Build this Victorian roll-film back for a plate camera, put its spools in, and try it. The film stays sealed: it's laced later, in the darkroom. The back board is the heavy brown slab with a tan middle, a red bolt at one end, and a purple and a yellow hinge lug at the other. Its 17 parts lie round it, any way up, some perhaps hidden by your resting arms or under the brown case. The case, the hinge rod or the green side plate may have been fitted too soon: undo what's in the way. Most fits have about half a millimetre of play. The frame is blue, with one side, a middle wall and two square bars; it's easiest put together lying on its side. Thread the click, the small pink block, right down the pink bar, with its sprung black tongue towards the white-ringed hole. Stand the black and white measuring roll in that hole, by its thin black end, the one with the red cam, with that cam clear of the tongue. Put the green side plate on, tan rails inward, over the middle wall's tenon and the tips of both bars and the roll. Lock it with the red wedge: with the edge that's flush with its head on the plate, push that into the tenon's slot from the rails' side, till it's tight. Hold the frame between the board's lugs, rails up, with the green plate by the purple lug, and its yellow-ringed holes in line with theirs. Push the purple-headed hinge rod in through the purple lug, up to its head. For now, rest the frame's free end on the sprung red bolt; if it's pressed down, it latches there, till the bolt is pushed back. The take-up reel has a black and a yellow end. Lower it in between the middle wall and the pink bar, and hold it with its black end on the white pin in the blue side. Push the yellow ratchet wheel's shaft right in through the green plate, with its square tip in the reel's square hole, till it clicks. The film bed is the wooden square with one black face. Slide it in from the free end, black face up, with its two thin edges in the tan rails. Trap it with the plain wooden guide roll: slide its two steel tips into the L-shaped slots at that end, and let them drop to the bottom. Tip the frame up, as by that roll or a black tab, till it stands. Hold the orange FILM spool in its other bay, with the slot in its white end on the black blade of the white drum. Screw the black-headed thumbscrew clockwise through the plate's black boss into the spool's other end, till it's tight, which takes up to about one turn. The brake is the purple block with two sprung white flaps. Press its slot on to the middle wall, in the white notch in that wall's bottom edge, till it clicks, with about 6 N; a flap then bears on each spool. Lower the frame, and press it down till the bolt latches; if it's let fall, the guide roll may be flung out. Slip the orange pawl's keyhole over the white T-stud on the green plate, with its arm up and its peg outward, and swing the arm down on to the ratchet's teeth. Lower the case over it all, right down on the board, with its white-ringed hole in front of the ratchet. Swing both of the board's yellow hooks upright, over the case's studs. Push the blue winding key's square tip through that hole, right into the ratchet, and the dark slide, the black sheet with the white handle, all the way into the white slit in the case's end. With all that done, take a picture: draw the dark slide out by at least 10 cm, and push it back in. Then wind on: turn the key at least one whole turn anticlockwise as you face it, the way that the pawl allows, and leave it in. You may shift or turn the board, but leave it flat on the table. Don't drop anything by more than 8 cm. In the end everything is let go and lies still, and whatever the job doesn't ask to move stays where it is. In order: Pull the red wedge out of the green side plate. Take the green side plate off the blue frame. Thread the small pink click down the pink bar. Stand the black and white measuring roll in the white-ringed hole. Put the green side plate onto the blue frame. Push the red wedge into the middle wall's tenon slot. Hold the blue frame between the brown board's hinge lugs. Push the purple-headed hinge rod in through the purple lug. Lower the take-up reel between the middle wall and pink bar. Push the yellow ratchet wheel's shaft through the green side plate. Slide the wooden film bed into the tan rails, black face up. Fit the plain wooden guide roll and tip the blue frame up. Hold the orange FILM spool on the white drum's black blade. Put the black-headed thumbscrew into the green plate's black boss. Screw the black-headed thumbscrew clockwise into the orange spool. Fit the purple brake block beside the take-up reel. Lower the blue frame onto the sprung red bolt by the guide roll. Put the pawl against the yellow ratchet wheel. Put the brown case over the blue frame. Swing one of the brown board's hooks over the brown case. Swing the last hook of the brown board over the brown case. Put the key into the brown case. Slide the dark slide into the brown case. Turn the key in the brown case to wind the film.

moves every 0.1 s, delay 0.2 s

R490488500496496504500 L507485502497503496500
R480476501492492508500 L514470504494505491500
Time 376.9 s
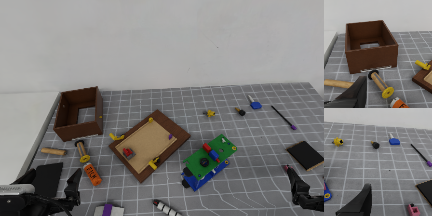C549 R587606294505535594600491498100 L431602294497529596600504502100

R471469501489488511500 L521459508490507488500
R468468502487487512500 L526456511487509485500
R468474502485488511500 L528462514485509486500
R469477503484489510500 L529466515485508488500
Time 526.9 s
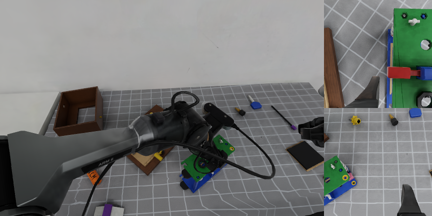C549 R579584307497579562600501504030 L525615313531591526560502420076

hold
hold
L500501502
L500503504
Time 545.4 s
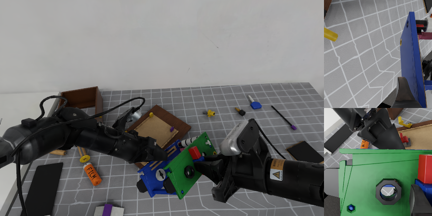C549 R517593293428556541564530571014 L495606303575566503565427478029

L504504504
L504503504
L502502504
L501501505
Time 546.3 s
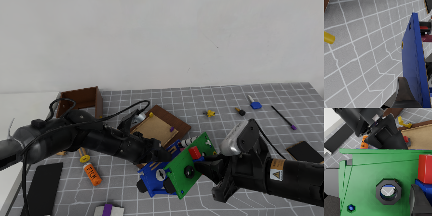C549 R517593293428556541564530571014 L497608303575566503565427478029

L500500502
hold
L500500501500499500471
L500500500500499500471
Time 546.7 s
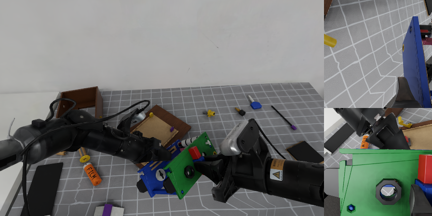C549 R517593293428556541564530571014 L497608304575566505565427477029

L500500500500500500487
L500500500500500500492
L500500500500500500492
L500500500500500500492
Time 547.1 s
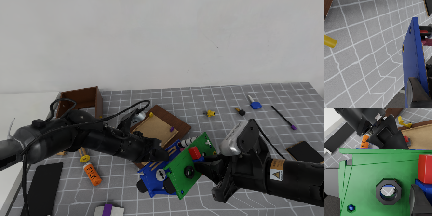C549 R517593293428556541564530571014 L497608304575566505565427478009

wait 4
R500500500501500500516
R500500500501500500516
R501501501500500500512
R503516495497499495500 L502492500
R504521493496498494500 L504489500
R504520493496498494500 L504489500
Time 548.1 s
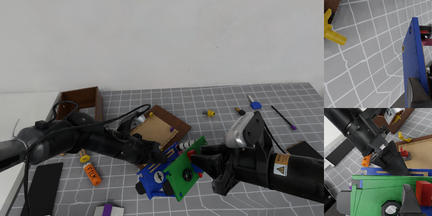C549 R515587296426550545563531571029 L496611304573568505567430478009

R503517494497498495500 L504490500
R501511496498498496500 L503491501
R500506498 L502494501
R500502500 L501497501
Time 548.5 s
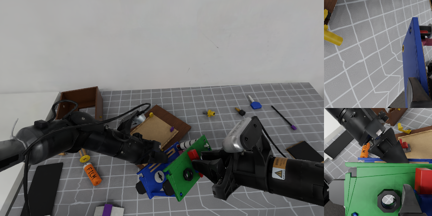C549 R516591294427554542564531570029 L496610304574567505566429477009

hold
hold
hold
hold
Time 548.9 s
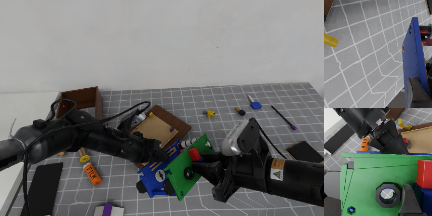C549 R516592294428555541563529572029 L497609304575566505565428477009

R507494496
R515489492
R523485495500502500500
R528485501502505498500
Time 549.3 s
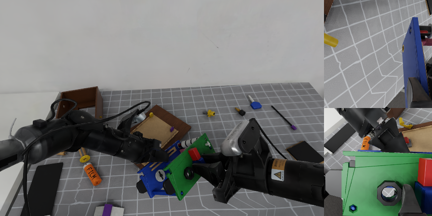C549 R517592293428556541563530572029 L497609304575566505565428477009

R528490516503509496500 L494497510504500502492
R527493530504513495500 L489493520508501504492
R523494535505513495500 L486492524510501505492
R524495536506514495500 L482498529511502507492
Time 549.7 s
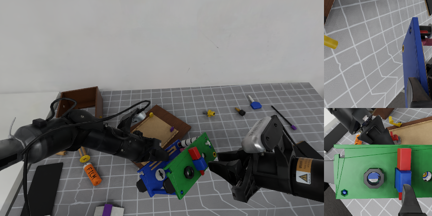C549 R526589294432558545568528568029 L497608305575566506566429476009

R526496537505514495500 L480503531511503509492
R526497537505514495500 L480507531512504510492
R527496537506514495500 L481510532512504511492
R529495537506514495500 L481512533512504511492
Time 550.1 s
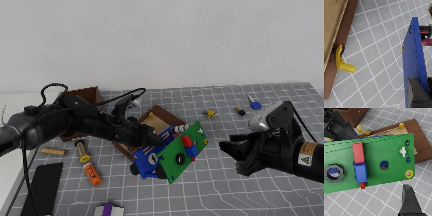C549 R534589305444560557579520557029 L492605315571570513569436466009

R530494537506514495500 L480512536513502511492
R529493537507513495500 L480512538513501511492
R529494538508512494500 L480511539514501512492
R529495538509511494500 L480511540514502512492
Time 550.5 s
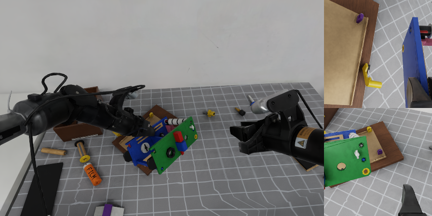C549 R544590315458562566589512545029 L487607324565574518572448455009

R530496538509510494500 L480512540514502512492
R530496537509509494500 L479512541515501512492
R529497537509509494500 L479512541515501512492
R530498535508508494500 L480512543515501512492
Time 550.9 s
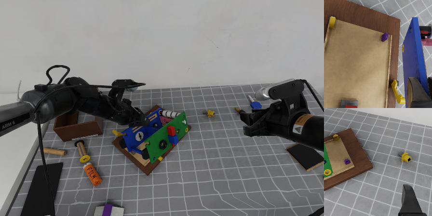C549 R554591326472561574594502534029 L482609335558577525575462446009

R531499534508507494500 L481513544515501512492
R531499533508506494500 L481514544515501511492
R532500531507505494500 L484515536513500509492
R533501529506505494500 L486515528510500508492
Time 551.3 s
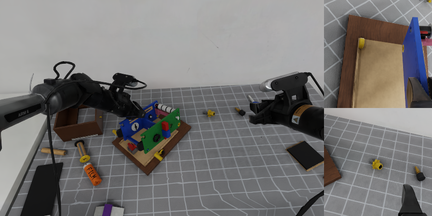C549 R565594336484559579597492525029 L478613347551579533576477439009

R533502528506504494500 L489515523508499506492
R533505526506503494500 L492514517506498504492
R534507524505502494500 L493513513505498503492
R534507522505502495500 L493512510504497503492
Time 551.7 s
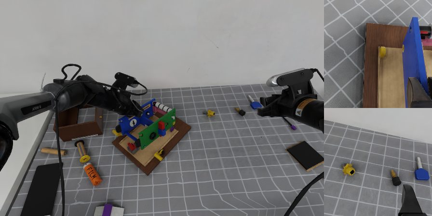C549 R577597345493557582597486518029 L475618353548579538575486435009

R535509520504502496500 L493510507503498503492
R535511518503501496500 L492508505502498503492
R534512516503500497500 L493507504502498503492
R533514512502500499500 L493506504502497503492
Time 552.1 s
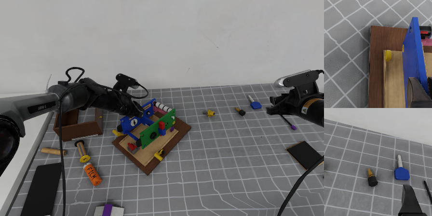C549 R589603351500557582597479515029 L475620355548578540575488435009

R533515509 L493505504502497503492
R532516508501499501500 L493505504502497502492
R531518504501498502500 L494504503
R530520501500498503500 L496503502
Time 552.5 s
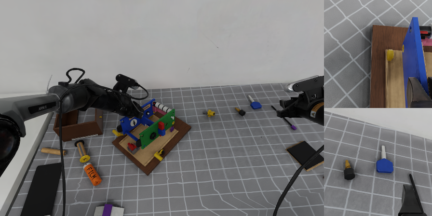C549 R601611353502558581596477513029 L475621356546578541576489436009

R529522499500498504500 L498501501
R527523495500497505500
R526523492500497507500
R524523490500497508500
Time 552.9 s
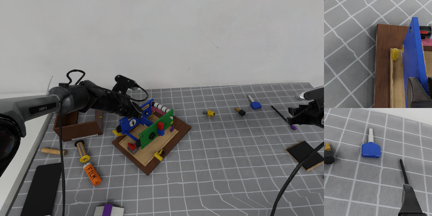C549 R612620352500560580597481514029 L474621356545578543577491436009

R520523489501496508500
R515520488502495507500
R511516489503495507500
R508512492504495505500
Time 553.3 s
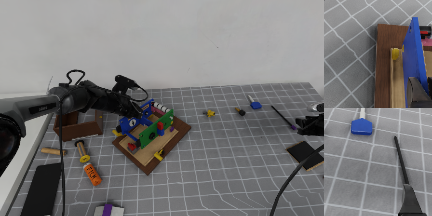C549 R620631348494562578598489517029 L474621356545578543577491436009

R507508494504495504500
R503503498503496502500
R502501499504495501500
R502501499505495500500
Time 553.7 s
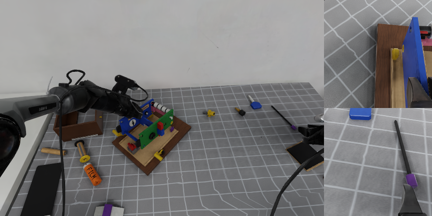C549 R624637344487561578598495519029 L474621356545578543577491436009

R502502498506495500500
R502502498507495500500
R502502499507495500500
R502501499507495499500
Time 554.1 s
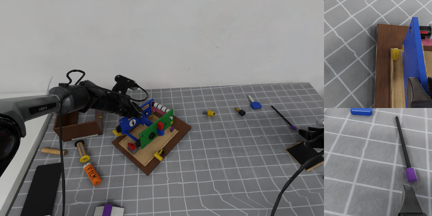C549 R625639343484558580597496523029 L474621356545578543577491436009

R502500499506495499500
R501497500504496499500
R500495501503497500500
R499494502502498500500
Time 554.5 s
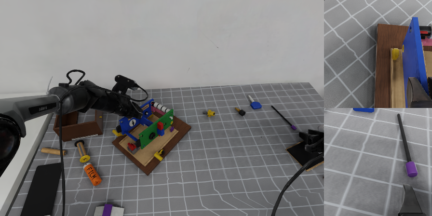C549 R626641343481555582596494526029 L474621356545578543577491436009

R499494502
R499495502
R499495502
R499495502
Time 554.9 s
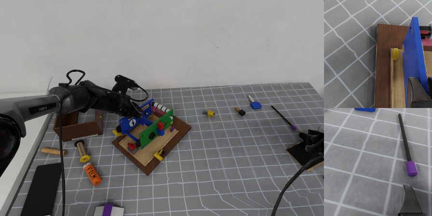C549 R626641343480554582596494527029 L474621356545578543577491437009

R500496501
R500497500
R501498500
hold
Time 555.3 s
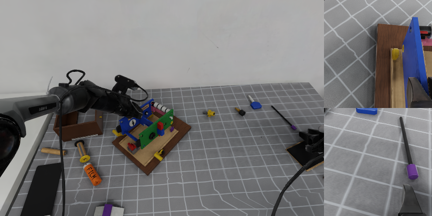C549 R625641343479553582596493528029 L474621356545578543577491437009

hold
R499500503
R498502506
R497503507
R496504508501500501500
R496506509
R497506508
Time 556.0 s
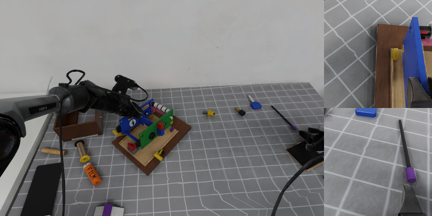C549 R625640344479553583596493529029 L474621356545578543577491437009

R497506508
R497506509
R498507508
R498508508
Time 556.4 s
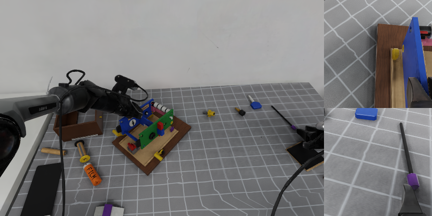C549 R624641347479552583596493529029 L474621356545578543577491437009

R497509507
R498509507
R498509507
R498510507
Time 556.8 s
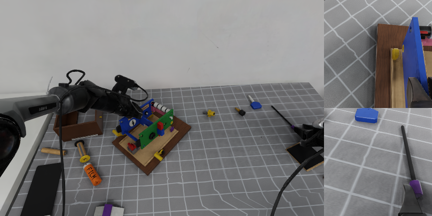C549 R623641349478551583596494529029 L474621356545578543577491437009

R498510506
R499510505
R499509504
R500509502
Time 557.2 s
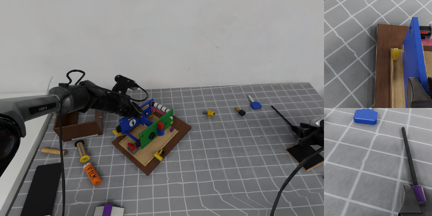C549 R623642351478551583596494529029 L474621356545578543577491437009

R500509502
R500509501
R500509500
R500510500
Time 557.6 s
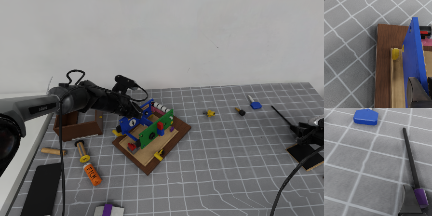C549 R623643352478550584596494529029 L474621356545578543577491437009

R500510500
R500509500
R500508500
R500507500
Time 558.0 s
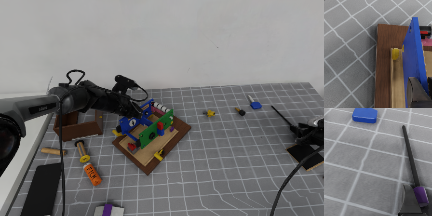C549 R623644352478551583596494528029 L474621356545578543577491437009

R499507500
R500505500
R500504500
R500502500
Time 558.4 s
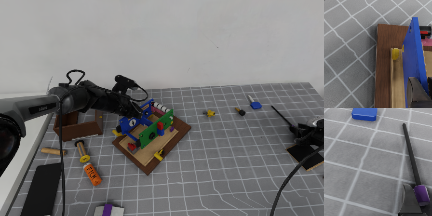C549 R623645352479551583596494528029 L474621356545578543577491437009

hold
R500501500501500500471
R500500500501500500471
R500499500501500500486
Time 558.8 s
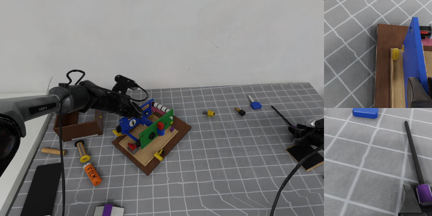C549 R622646352479552583596494528022 L474621356545578543577491437009

R500499500500500500489
R500499500500500500489
R500499500501500500489
hold
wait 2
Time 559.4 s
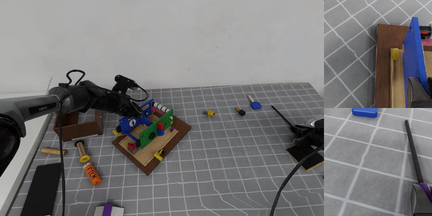C549 R623646352479552583596493528011 L474621356545578543577491437009

hold
R500490499
R500482499
R486481492500497500490
R473486485499495501490
R465493481498493501490
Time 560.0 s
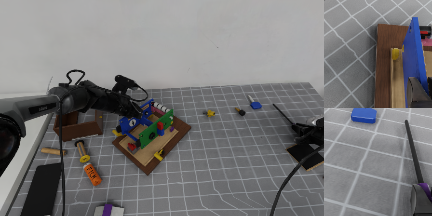C549 R623643353479551584596493528011 L474621356545578543577491437009

R459495481499491501490
R456494483500490500490
R454494483501490500490
R455495484501490500490
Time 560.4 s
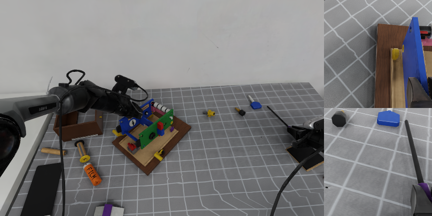C549 R613641347474552581594495533011 L474621356545578543577491437009

R456496485501491500490
R457496486501491500490
R457496486501492500490
R456496486501492501490
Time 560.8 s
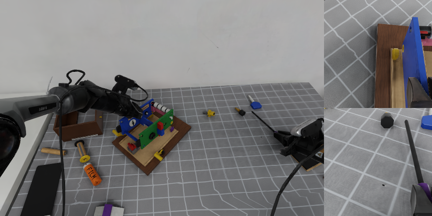C549 R598640342465552578590496543011 L474621356545578543577491437009

R456496486501492501490
R471496491501494500490
R471497491502494500490
R467497489501494500490
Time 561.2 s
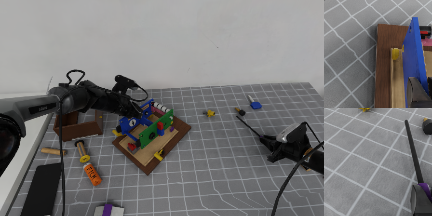C549 R584640337457551574586497551011 L474621356545578543577491437009

R459497487501492501490
R470498490501494501490
R470497490501494501490
R466498489501494501490
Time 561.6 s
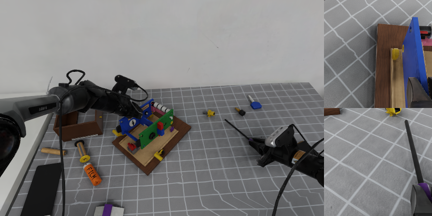C549 R573640334452551571582497557011 L474621356545578543577491437009

R459498487500493501490
R471498490500495500490
R471499491500495500490
R467499490501494501490
